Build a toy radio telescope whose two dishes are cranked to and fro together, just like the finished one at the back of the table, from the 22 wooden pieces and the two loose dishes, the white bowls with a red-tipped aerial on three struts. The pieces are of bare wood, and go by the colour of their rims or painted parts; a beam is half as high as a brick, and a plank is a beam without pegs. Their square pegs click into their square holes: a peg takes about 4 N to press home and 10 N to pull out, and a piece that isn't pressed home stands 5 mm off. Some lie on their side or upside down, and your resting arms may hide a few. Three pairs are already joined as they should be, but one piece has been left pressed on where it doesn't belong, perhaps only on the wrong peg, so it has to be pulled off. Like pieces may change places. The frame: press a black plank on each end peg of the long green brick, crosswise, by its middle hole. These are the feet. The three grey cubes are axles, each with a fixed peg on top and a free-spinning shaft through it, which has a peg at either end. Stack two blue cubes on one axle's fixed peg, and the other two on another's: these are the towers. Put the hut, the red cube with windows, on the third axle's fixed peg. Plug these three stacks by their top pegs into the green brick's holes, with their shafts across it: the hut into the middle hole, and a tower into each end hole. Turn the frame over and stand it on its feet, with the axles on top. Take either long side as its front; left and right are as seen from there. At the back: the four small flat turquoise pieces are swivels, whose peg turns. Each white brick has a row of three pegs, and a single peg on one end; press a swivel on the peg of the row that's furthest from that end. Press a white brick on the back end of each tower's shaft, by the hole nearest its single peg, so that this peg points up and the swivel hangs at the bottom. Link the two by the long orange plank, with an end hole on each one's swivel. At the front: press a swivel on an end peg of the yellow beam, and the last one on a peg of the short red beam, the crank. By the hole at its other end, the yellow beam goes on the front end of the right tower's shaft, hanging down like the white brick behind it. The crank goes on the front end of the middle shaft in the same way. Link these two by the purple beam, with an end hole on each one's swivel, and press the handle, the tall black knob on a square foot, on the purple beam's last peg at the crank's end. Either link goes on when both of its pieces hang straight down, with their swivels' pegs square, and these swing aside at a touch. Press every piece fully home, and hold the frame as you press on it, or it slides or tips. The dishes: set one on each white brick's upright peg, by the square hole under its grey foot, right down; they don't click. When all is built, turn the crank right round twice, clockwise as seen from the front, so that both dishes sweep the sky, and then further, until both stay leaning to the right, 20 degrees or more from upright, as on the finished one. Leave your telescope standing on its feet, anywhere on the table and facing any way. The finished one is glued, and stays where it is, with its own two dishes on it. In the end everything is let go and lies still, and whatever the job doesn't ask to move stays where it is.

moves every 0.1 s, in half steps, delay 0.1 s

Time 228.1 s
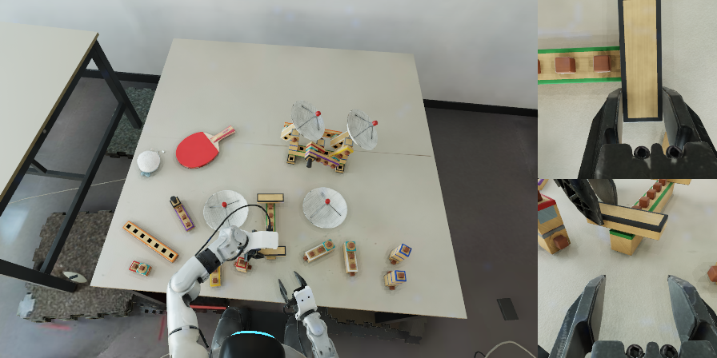C562 R519753298457524587590501544051e551733217 L502754319550586499501498400031e452705285

L496510496
L496508496
L498508496
L498508496
L498508496
L498508496
L498508498
L498508498
L498508498
L498506496
L498506496
L498508496498498502521
L496508498498498502521
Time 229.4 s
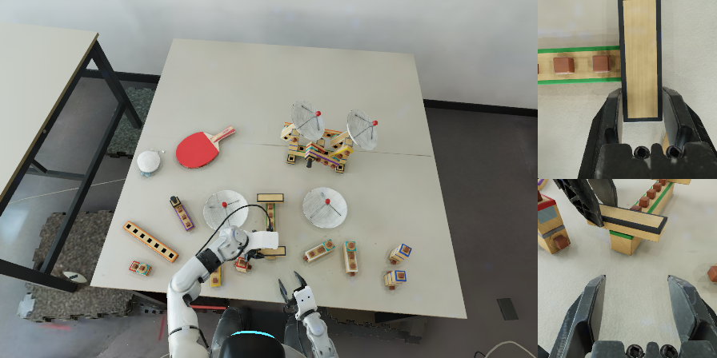C562 R519753298457524587590501544051e551733217 L502754319550587498501498400032e453705285

L498506496498498500517
L502496500
L502494502
L502494502
L500496502
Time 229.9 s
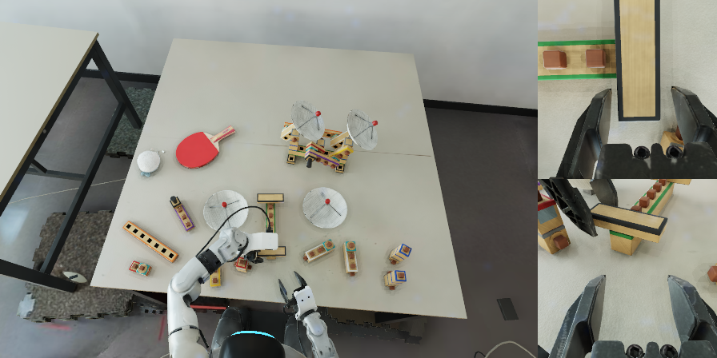C562 R519753298457524587590501544051e551733217 L502756319549587498502496400050e453705285

L496482502
L492470503
L490462501
L492460499
R499488518496502498507 L488460499
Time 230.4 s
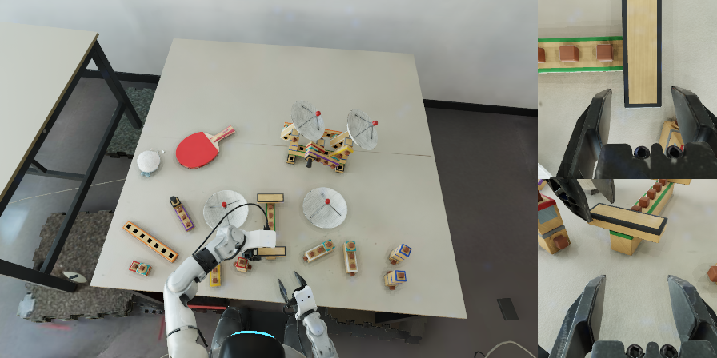C562 R519753298457524587590501544051e551733218 L500751320549587499502498400050e450703285

R498474536490504497507 L482458499500502498500
R494462553482508495500 L474462500
R492462559474512496500 L470464500
R492464559470514494500 L472466498
R498484534478510496500 L484476497
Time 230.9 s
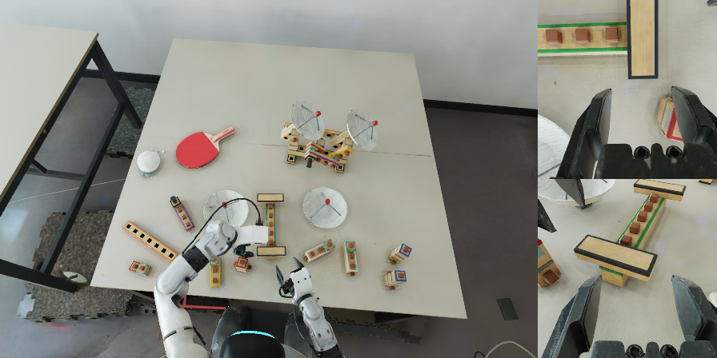C562 R517744309461531587592502540057e550735230 L494743320549587500502498400050e446698284

R498490532474510494500 L482474499
R495482546472514494500 L474468500
R487472549472512494500 L468466502
R495494544461514491500 L464468500
R495498548457518489500 L454466501
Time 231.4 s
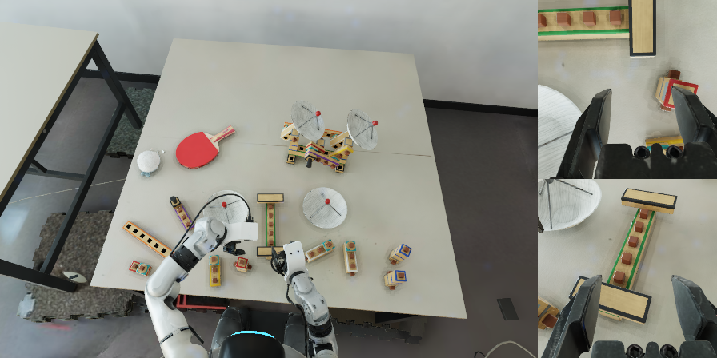C562 R515736320470546584595505531057e541734252 L487738321549587499502498400050e441695282

R485502547453520489500 L442464506
R486514537451520487500 L440468506
R478524524451516491500 L456476505
R471530516454516495500 L468482504
R472540508459516493500 L486490503
